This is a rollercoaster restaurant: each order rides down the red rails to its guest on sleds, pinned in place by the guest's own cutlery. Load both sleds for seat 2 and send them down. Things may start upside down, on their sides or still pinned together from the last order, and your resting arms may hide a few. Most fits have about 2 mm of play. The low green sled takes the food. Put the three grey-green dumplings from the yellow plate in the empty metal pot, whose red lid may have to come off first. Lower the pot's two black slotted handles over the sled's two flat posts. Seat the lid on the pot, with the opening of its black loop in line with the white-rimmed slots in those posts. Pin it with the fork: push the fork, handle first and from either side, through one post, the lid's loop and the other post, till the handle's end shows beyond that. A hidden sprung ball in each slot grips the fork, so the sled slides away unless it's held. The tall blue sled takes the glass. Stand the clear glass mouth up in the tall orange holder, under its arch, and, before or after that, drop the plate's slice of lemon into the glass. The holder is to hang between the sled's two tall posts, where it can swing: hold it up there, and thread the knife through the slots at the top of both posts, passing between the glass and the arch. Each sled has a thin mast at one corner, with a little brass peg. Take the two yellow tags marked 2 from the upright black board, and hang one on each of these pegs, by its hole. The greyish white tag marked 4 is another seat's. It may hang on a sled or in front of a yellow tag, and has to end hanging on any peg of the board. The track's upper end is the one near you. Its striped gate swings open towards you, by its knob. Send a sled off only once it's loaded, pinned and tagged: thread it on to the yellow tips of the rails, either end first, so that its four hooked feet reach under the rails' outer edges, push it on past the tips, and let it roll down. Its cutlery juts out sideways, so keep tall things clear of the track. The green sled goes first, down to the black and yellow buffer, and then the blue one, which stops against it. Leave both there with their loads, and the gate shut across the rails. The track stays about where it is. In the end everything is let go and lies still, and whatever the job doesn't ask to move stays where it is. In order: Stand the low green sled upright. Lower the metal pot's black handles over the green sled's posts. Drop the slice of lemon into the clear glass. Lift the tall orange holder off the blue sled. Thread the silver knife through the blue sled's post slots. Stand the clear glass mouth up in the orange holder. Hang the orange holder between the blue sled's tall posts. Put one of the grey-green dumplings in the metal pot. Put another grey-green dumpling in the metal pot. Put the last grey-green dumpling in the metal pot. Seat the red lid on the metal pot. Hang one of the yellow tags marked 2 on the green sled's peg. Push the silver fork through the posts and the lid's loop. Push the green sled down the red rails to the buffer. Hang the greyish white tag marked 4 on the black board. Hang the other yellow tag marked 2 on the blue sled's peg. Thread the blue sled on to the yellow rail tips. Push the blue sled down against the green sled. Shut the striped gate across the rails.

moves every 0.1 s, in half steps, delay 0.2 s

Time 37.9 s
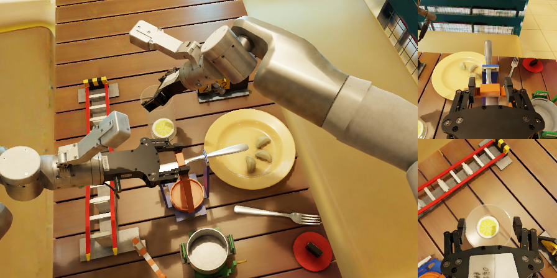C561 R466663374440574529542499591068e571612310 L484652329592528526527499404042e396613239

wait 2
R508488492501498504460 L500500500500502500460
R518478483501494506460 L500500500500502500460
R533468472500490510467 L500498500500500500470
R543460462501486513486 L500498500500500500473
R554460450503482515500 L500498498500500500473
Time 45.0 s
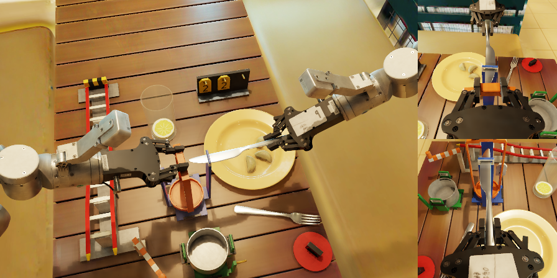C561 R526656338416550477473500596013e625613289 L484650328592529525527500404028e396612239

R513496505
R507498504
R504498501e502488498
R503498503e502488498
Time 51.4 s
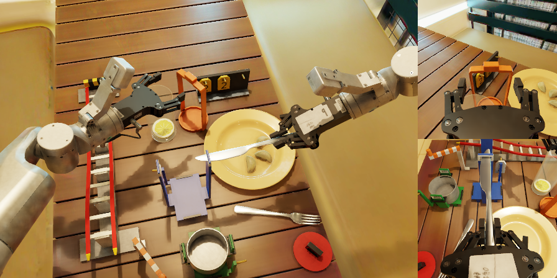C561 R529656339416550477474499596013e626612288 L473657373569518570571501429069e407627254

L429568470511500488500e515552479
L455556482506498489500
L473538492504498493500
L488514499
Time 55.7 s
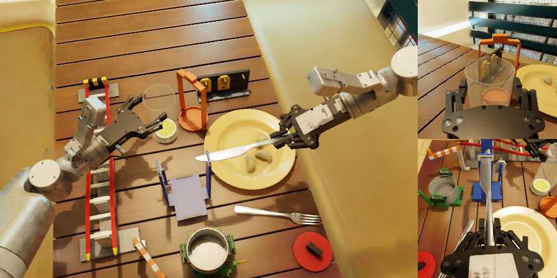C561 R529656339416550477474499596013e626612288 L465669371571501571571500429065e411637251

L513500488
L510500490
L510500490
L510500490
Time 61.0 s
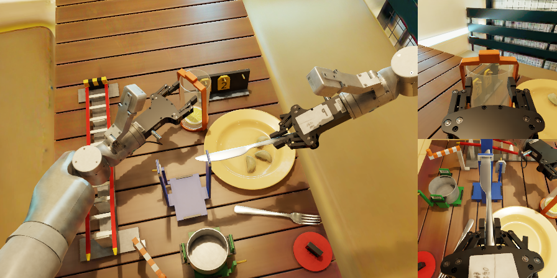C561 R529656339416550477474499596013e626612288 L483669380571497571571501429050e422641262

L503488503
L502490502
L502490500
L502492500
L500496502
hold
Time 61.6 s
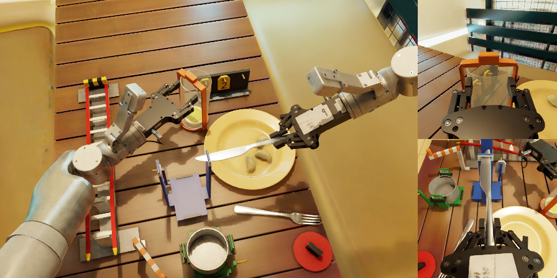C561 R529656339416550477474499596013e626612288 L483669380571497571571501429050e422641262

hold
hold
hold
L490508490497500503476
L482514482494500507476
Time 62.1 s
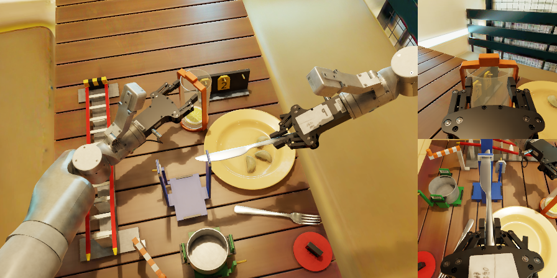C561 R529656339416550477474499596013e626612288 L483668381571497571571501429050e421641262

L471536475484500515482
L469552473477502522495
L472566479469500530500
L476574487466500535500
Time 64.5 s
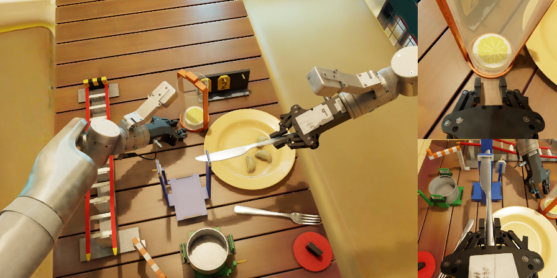C561 R529656339416550477474499596013e626612288 L478701376554565554571500429026e420632268

L507498508
L507498508
L505498505
hold
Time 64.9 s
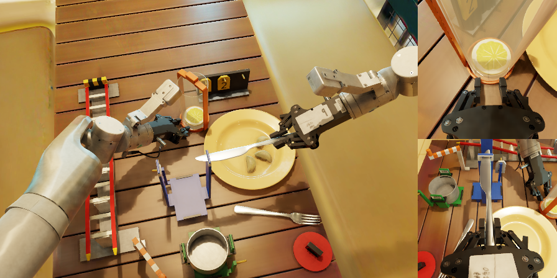C561 R529656339416550477474499596013e626612288 L480701377554565554571500429026e422632269

L498498498
L497498495
L492498492
L490500492
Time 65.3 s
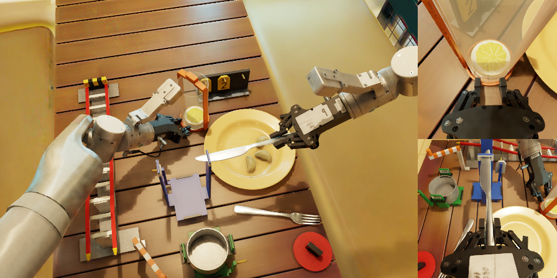C561 R529656339416550477474499596013e626612288 L480700377554565554570500429026e422632269

L488500489
L490500490
L493502492
L497502495
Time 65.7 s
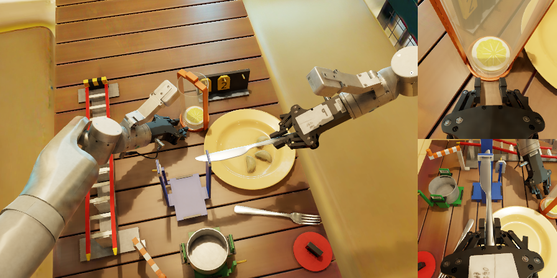C561 R529656339416550477474499596013e626612288 L478700376554565554570501429026e420632268

hold
hold
hold
hold
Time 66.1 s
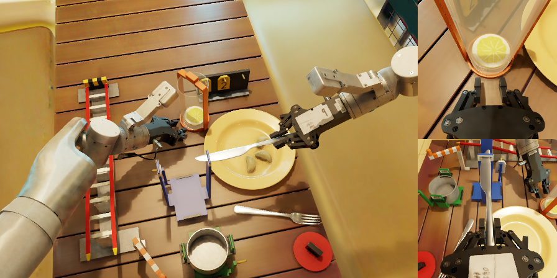C561 R529656339416550477474499596013e626612288 L477700375554565554570501429026e420632267

hold
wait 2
L500482500503498497516
L498468498505498495516
L493440494508500492511
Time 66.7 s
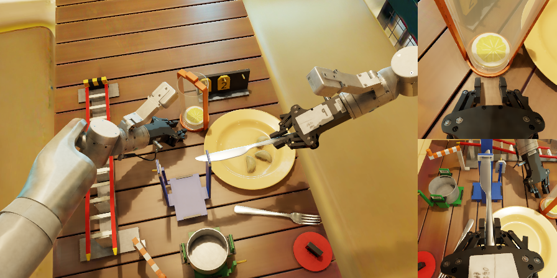C561 R529656339416550477474499596013e626612288 L477700375554564554571500429028e419631266

L492420490513500488500
L489406494516500485500
L493404494518502483500
L496406499518502483500
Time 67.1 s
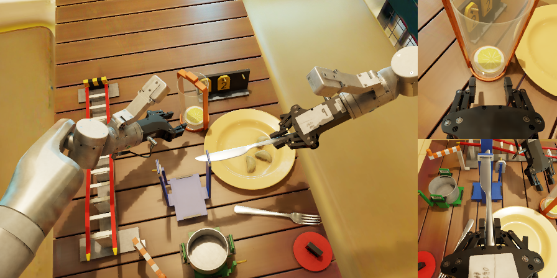C561 R529656339416550477474499596013e626612288 L476687374558557559571500430041e413630262

L500410502518500482500e486508472
L513412513518498482500e497516485
L524418522518498483500
L538428531513496488500
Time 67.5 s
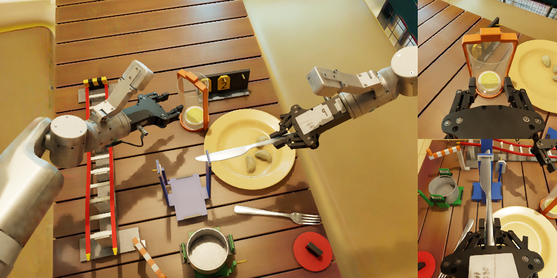C561 R529656339416550477474499596013e626612288 L476668374564541565571500430041e409629257

L545440537508496492500
L539454527505498495500
L524470522505498497500
L510486510
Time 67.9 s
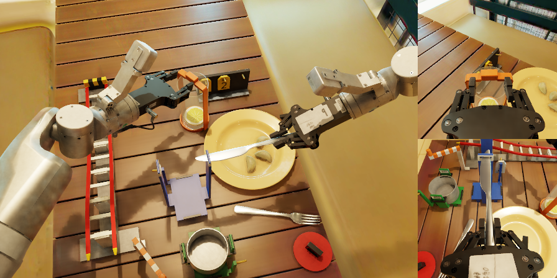C561 R529656339416550477474499596013e626612288 L482656379565531570573500432041e411630259

L505492505
L499494504
L500494502
L502494502
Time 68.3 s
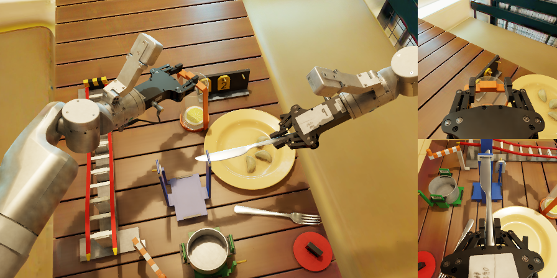C561 R529656339416550477474499596013e626612288 L484653381564530570574500432041e412630260

L502494502
L502496502
hold
hold
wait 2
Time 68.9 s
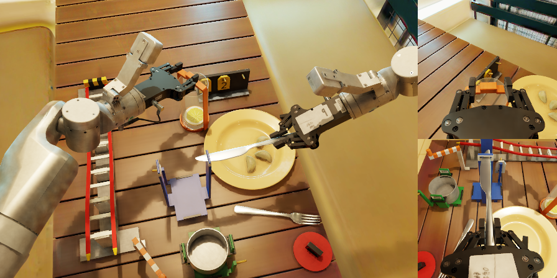C561 R529656339416550477474499596013e626612288 L484653381565530570574500432041e413630261

L503510505
L506518510
L510524508
L508518502
L506518499
L506518501
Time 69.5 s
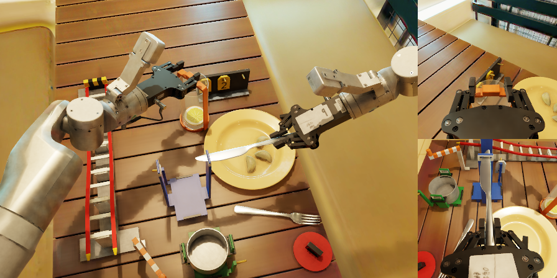C561 R529656339416550477474499596013e626612288 L485654383564529571574501433041e414631262

L508522502
L507520504
L505520503
L506518501
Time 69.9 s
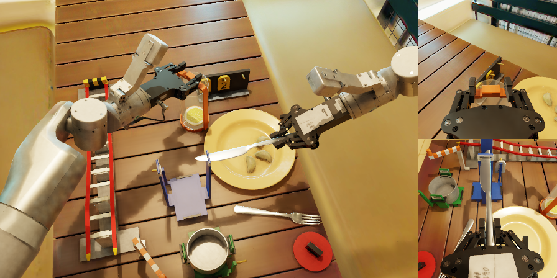C561 R529656339416550477474499596013e626612288 L486656384564529571574501433041e415631263

L505514497
L503512497
L501508496
L501508496
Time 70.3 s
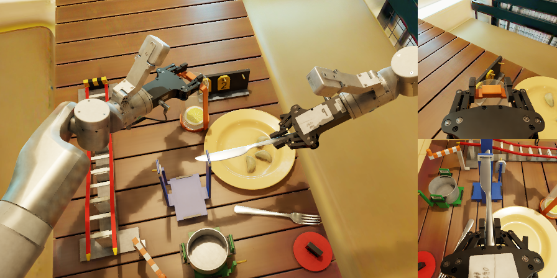C561 R529656339416550477474499596013e626612288 L487658385564529571574501433041e416632264

L501508496
L501508496
L501506496
L500504498
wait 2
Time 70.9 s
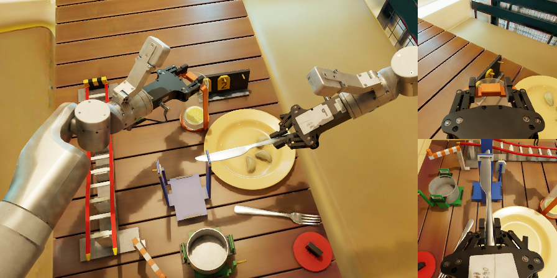C561 R529656339416550477474499596013e626612288 L487659385564529571574500433041e417632264

L500502500500498500460
L500500500500498500460
L500500498500500500471
L500500500500500500473
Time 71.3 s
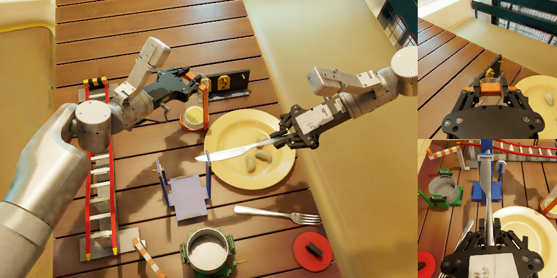C561 R529656339416550477474499596013e626612288 L487659385564529571574501433028e416632264

L500500500500500500473
L500500500500500500473
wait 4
L500476500
L498454498
L493446476502516498490
L487442458504530499490
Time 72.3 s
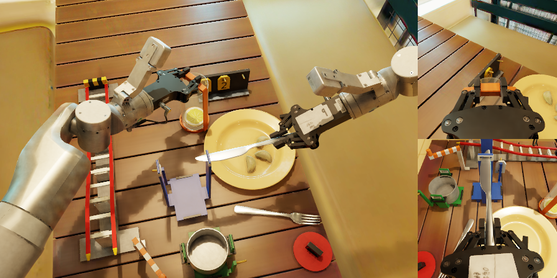C561 R529656339416550477474499596013e626612288 L487659384564531570574500433027e416631263

L477460448504532499490
L476470441504532499490
L482484459502522500490
L484486460504522501490
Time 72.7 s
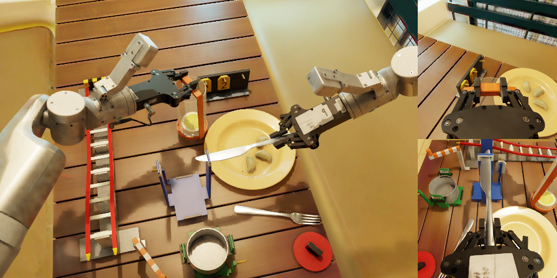C561 R529656339416550477474499596013e626612288 L486651373578530555558499419027e411627261

L488486442504532499490
L487488464502520500490e497502495
L488490469502520500490e500502500
L496486446503532497490
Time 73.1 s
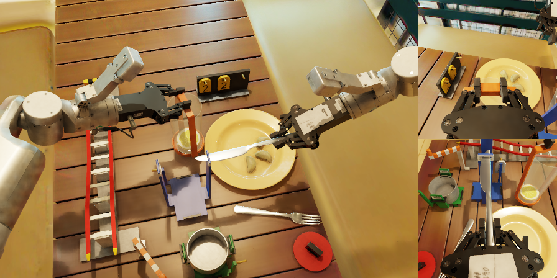C561 R529656339416550477474499596013e626612288 L483651362587530539541499409027e409625259

L497492438502526498490
L501492439504518499490
L508496436502510498490
L511500439
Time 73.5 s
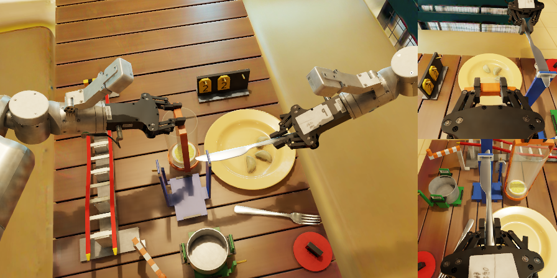C561 R529656339416550477474499596013e626612288 L482650351593530523524500403027e408625257

L509498443
L507496450
L504494472
L503492476
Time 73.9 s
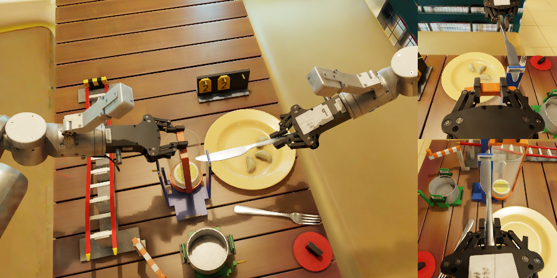C561 R529656339416550477474499596013e626612288 L484651339593530520521500402027e403624249

L503490478
L503490478
L501490484
L503490486
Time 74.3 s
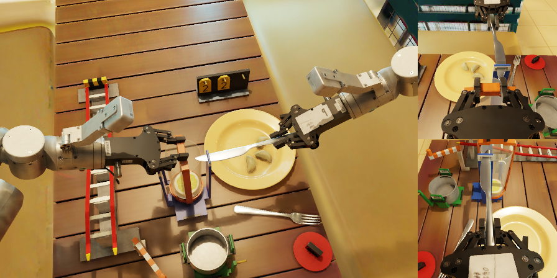C561 R529656339416550477474499596013e626612288 L484652333593530520521499402027e401624244

L503490488
L505490489
L502490490
L503490488
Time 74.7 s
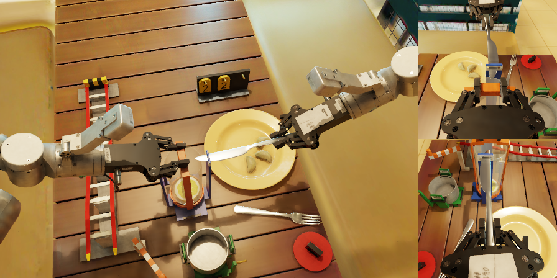C561 R529656339416550477474499596013e626612288 L484652330593530520521499402027e400623241

L503490495
L502490498
L502490502
L502490502
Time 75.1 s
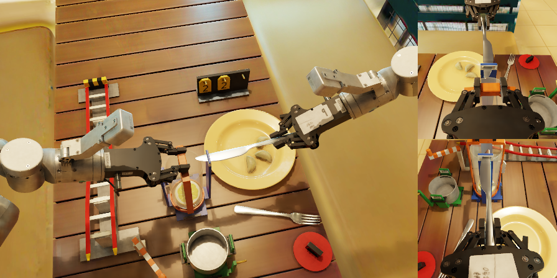C561 R529656339416550477474499596013e626612288 L485652328593530520521499402027e399622240

L502490502
L502490502
L500492502
L500496502
hold
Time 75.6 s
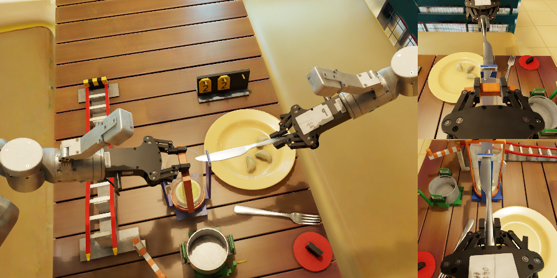C561 R529656339416550477474499596013e626612288 L485651328593530520521500402027e399622239

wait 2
R498500491500506502490 L500494500
R494500482500512502490 L500490500
R482502480498510500490 L500494500
R469500483498506500490
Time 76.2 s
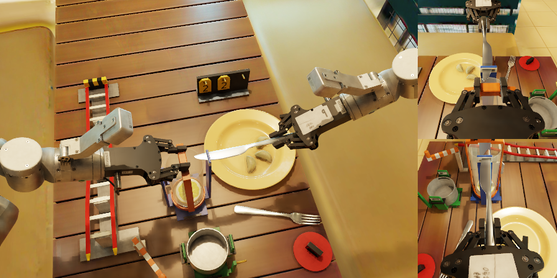C561 R529655338415549480477499597013e627611287 L485650328593529521521500402027e399622239

R460500487
R456500488
R454500488
R460500487
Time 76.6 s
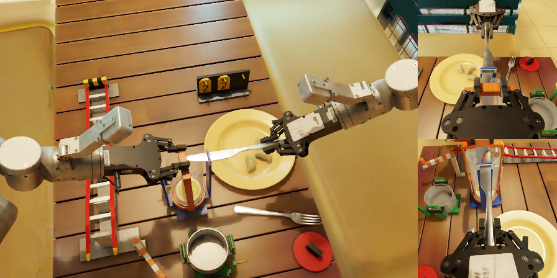C561 R523656336415549484482500598013e628612286 L485649328593529521521500402027e399622239

R472500490
R477500491
R477500493
R479498491
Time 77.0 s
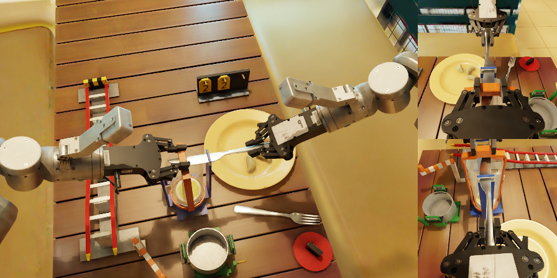C561 R516656334415549484481499598013e626612288 L485650328593529521521500402027e399622239

R483498492
R485500495
R487500495
R487500493
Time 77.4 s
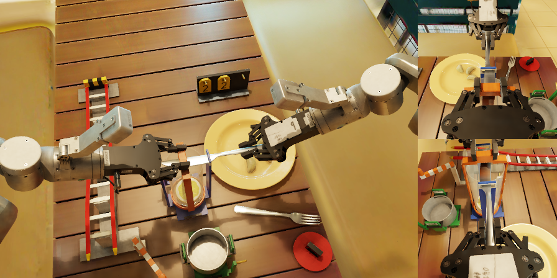C561 R513656333415549484481500598013e625613289 L485650328593529521521500402027e399622239

R485500493
R487500495
R493500496
hold
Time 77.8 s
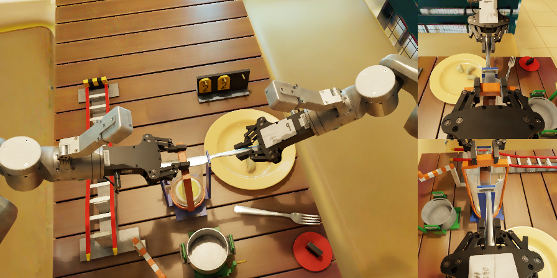C561 R511656333415549484481499598013e624613290 L485650328593529521521500402028e399622239

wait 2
R484500497
R473500492
R472500490
R485500495500500502490
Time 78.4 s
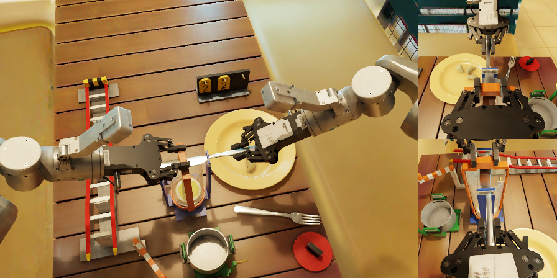C561 R509656332414549484481500598013e623613291 L485650328593529521521500402028e399622239

R488500497
R486500497
R485498495
R485498495
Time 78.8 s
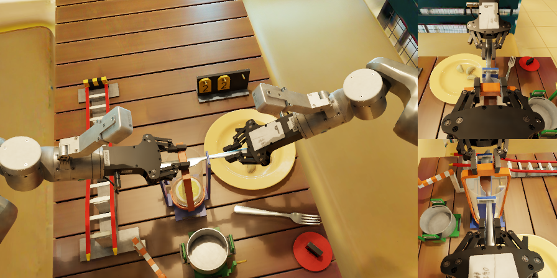C561 R506656331414549484482500598013e622614292 L485650328593529521521500402028e399622239

R485500495
R485500495
R491500496
R497500497
